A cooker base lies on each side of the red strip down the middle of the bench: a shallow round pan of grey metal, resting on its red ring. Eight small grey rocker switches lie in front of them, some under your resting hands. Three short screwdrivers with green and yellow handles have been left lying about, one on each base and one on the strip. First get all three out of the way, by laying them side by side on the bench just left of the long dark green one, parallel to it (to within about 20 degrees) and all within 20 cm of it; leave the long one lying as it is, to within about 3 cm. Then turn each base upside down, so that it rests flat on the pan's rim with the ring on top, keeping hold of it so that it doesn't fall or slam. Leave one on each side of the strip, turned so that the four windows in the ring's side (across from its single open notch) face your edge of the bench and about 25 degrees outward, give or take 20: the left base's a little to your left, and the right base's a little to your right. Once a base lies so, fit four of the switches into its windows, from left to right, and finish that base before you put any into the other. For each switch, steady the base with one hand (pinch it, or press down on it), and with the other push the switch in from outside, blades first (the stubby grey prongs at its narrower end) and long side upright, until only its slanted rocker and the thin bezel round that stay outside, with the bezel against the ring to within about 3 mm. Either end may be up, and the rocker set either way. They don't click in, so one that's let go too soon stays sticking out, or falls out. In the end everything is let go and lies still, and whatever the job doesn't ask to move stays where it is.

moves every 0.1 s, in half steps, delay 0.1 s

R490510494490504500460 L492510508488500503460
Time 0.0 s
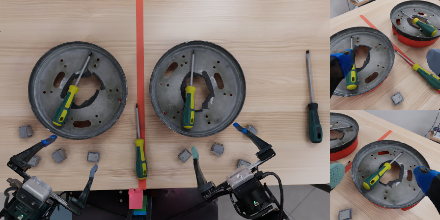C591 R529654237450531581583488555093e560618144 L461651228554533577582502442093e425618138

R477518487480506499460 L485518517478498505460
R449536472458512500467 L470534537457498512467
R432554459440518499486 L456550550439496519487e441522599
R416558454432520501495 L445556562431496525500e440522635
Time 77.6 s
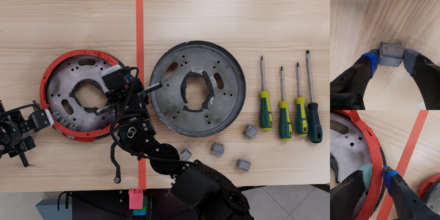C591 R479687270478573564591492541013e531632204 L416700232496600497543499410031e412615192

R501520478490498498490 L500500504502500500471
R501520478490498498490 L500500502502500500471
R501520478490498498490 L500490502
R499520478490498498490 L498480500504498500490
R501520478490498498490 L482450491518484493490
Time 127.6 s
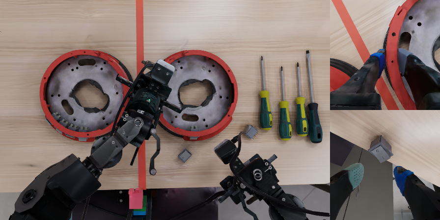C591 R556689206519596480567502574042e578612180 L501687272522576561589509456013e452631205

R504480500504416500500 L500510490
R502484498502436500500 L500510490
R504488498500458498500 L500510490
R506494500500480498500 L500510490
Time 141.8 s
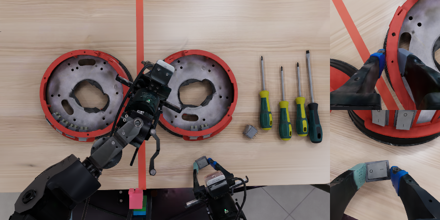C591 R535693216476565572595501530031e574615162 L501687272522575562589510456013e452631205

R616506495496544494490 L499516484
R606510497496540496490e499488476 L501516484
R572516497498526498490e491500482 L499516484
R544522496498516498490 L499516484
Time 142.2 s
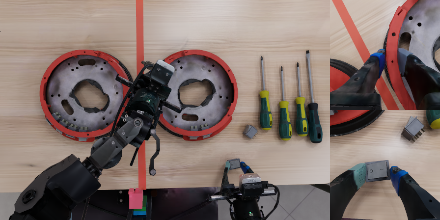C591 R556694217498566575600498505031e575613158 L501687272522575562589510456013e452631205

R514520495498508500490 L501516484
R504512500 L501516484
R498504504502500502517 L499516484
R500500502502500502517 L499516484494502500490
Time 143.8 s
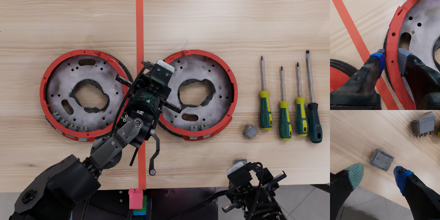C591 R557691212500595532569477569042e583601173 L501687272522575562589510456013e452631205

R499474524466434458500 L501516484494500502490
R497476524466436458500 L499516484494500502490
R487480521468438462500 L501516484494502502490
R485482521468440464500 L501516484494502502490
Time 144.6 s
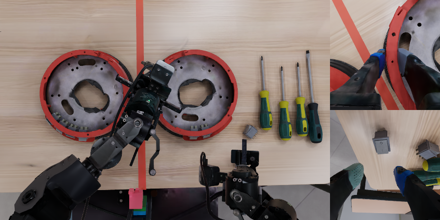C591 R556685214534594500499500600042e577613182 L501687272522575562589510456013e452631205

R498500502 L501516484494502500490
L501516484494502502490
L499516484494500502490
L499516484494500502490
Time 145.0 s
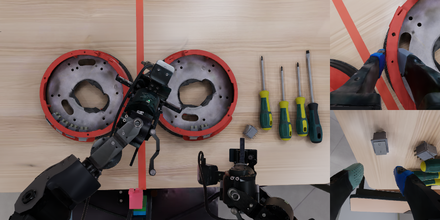C591 R556685214535594500499500600042e577614182 L501687272522575562589510456013e452631205

L501516484494502502490
L501516484494500500490
R502510500 L499516484494500502490
R504520502 L499516484494500502490
R506538500500502502500 L501516484494500502490
R506550498500504504500e493506514 L501516484494502502490
R506546496e495504518 L499516484494502500490
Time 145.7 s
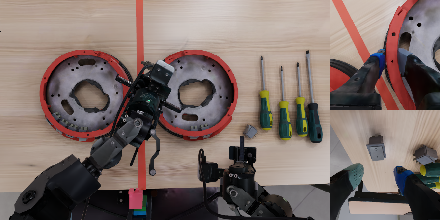C591 R557692214533594500500500600042e576615183 L501687272522575562589510456013e452631205

R508532504 L499516484494500502490
R503518512 L499516484494500502490
R502514504 L501516484494500502490
R500508500500500500460 L501516484492500502490
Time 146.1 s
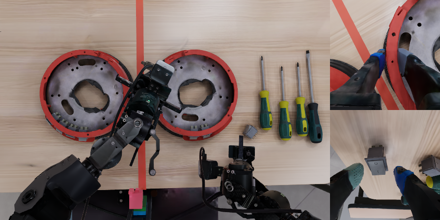C591 R558696214534594500500500600042e575616185 L501687272522575562589510456013e452631205

R500504500500500500460e502496508 L499516484492500502490
R500502500500500500472e502494508 L499516484494500502490
R500500502502502502475 L499516484494500502490
R500500502502502502475 L501516484494500502490
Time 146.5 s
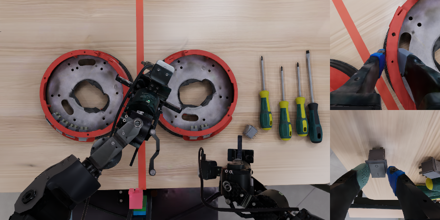C591 R558697214534594500500500600025e575616186 L501687272522575562589510456013e452631205

R498502502500502502476 L499516484492500502490
R498490502502502504490 L499516484492500502490
R500478502502504506490 L499516484494500502490
R496448504507510518490 L501516484494500502490
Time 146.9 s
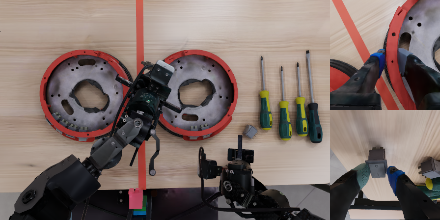C591 R557695214531595500501500600025e576613185 L501687272522575562589510456013e452631205

R498422510513518529490 L501516484494502502490
R499422520522528543490 L501516484492500502490
R501436520526534551490 L499516484492500502490
R505458518525538557490 L499516484494500502490
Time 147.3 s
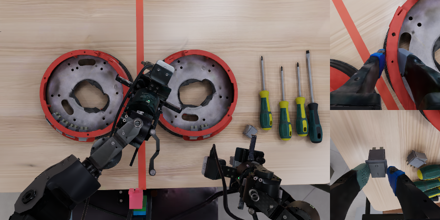C591 R551682219499599512522489597025e583600182 L501687272522575562589510456013e452631205

R503476516525540561490 L501516484494500502490
R505486514525542561490 L501516484494500502490
R503490512523542561490 L499516484494500502490
R500510508521538561490 L501516484492500502490
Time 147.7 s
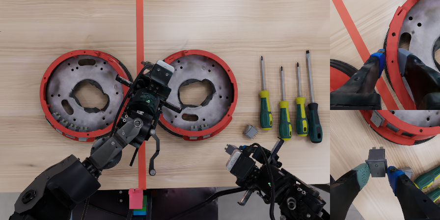C591 R547676226459583539555488583025e585591179 L501687272522575562589510456013e452631205

R496530510521538561490 L499516484492500502490
R488552509516532551490 L501516484494500502490
R477566511512524541490 L501516484494500502490
R475548513505514524490 L499516484492500502490
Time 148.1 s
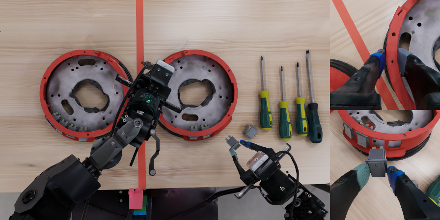C591 R547683230445558560574499568025e583600178 L501687272522575562589510456013e452631205

R477526513501506512490 L501516484492500502490
R485504511 L499516484494500502490
R498500508 L499516484494500502490
L501516484492500502490
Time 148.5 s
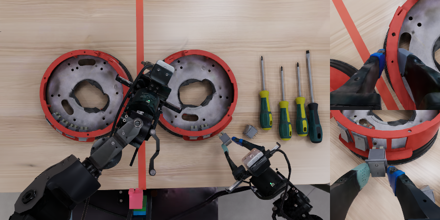C591 R545687231444556562575503566025e580608177 L501687272522575562589510456013e452631205

L501516484492500502490
L499516484494500502490
L501516484494500500490
L499516484494500502490
L501516484492500502490
R496500504494502504490 L501516484492500500490
R492502508490504510490 L499516484494500502490
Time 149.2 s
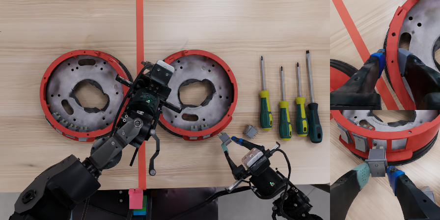C591 R544687231443556561575504566025e580608178 L501687272522575562589510456013e452631205

R494500510494504508490 L499516484494500502490
R496500508 L499516484494500502490
R496502506 L499516484492500502490
R496502508 L501516484494500502490
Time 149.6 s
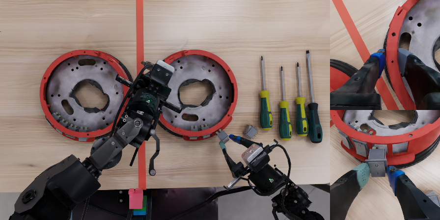C591 R543687232442555560576509565025e580609178 L501687272522575562589510456013e452631205

R496502508 L501516484494500502490
R496502508 L499516484494500502490
R496504506 L499516484494500502490
R494506502 L501516484492500502490
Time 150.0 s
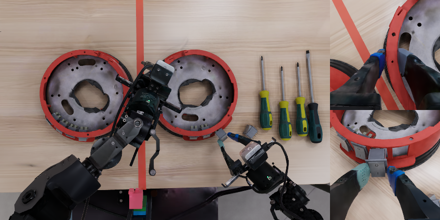C591 R542687234442555560576509565025e579610178 L501687272522575562589510456013e452631205

R492508500 L501516484492500502490
R494506502 L499516484494500502490
R496504502 L501516484494500500490
R500500504 L501516484492502500490
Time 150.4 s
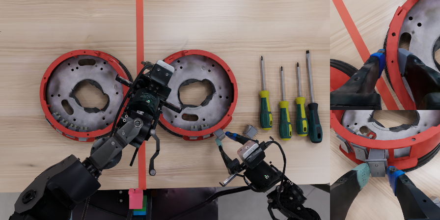C591 R541688234442555560576509564025e579611178 L501687272522575562589510456013e452631205

R504494508 L501516484492502502490
R506492508 L499516484494500502490
R506492510 L501516484494500500490
R506494510 L501516484492502500490
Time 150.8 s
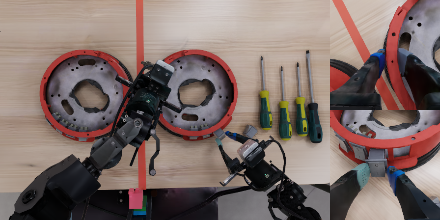C591 R541688234442556559576509565025e579611179 L501687272522575562589510456013e452631205

R501496512506506502490 L501516484492502500490
R498500510508510504490 L501516484494500502490
R494502508514516507490 L501516484494500502490
R492504508516518507490 L501516484492502500490
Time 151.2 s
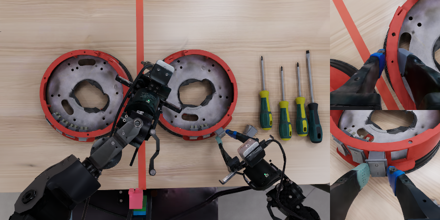C591 R541688236444552565578508562025e578612178 L501687272522575562590510457013e452631205

R494504504510512504490 L501516484492502500490
R492506504506504506490 L501516484494500500490
R492506506508500506490 L501516484494500500490
R494506506506500504490 L501516484492502502490
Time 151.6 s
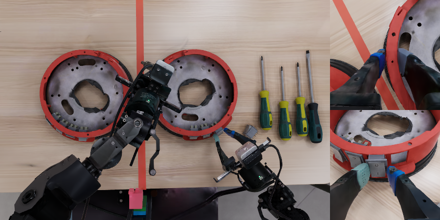C591 R540688237446545571581506558025e576615177 L501687272522575562590510457013e452631205

R494504502 L501516484492502500490
L501516484494500500490
L501516484494500500490
L501516484492500500490
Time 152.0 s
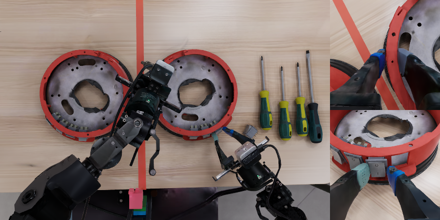C591 R539689237445543572581506558025e575617178 L501687272522575563590510457013e452631205

L501516484492502500490
L501516484494500502490
L501516484494500502490
L501516484492502500490
R500500500500500500514 L501516484492502500490
L501516484492500500490
R509500488 L501516484494500500490
R515498477500500500491 L501516484494500500490
R511498470500506498490 L501516484492500500490
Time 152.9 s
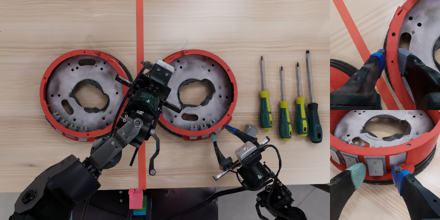C591 R539688237445542572581506558033e575617177 L501687272522575563590510457013e452631205

R509500470500512494494 L501516484492502500490
R493502474500522492500 L501516484492500502490
R485502477503530488500 L501516484494500500490
R483502485500520494500 L501516484494500500490
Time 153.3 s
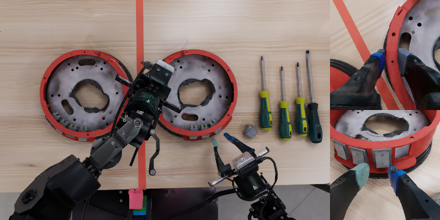C591 R539688233459543581589498546027e575616174 L501687272522575563590510457013e452631205

R484504491498508500500 L501516484492502500490
R496504506 L501516484492502500490
R498504510 L501516484492500500490
R497502512 L501516484494500500490
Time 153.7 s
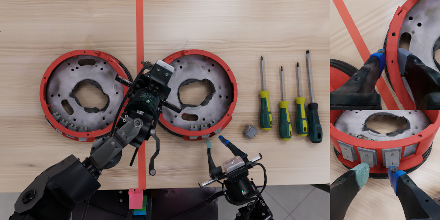C591 R536688233461543581590500543027e574618172 L501687272522575563590510457013e452631205

R499500514 L501516484494500502490
R502500510 L501516484492502500490
R504500508 L501516484492502500490
R508498496 L501516484492502500490
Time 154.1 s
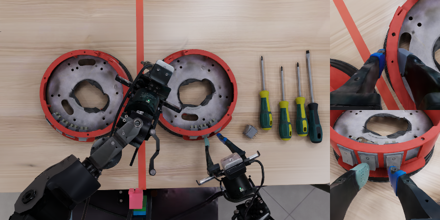C591 R535688234462544581590500543027e574618172 L501687272522575563590510457013e452631205

R513498487 L503516482492502500490
R519496479498498498500 L503516482492502500490
R523496473494498496500 L501516482492502500490
R539496478479490481521 L503516482492502500490
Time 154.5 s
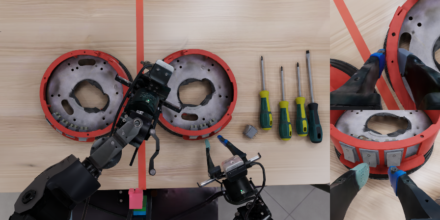C591 R537688232461544581590500543027e576615173 L501687272522575563590510457013e452631205

R551500482466480466521 L503516482492502500490
R570498503454470452512 L503516482492502500490
R575496524447464443500 L503516482492502500490
R576488540447460441500 L501516482492502500490
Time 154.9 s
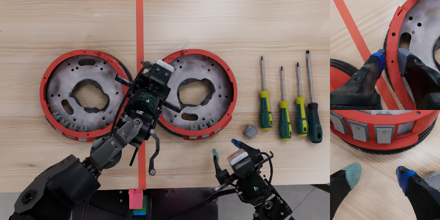C591 R546691228466579551580495560048e581606177 L501687272522575563590510457013e452631205

R574484549451462442500 L501516482492502502490
R572484553453464444500 L501516482492502502490
R566486555454466448500 L503516482492502500490
R540488550468476464500 L503516482492502500490
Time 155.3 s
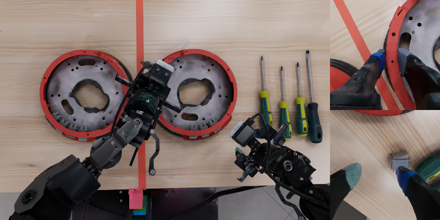C591 R561691231494600506557499582048e580605186 L501687272522575563590510457013e452631205

R520490545481484477500 L503516482492502500490
R507496522492492490500 L501516482492502500490
R501498512 L503516482492502500490
L503516482492502502490
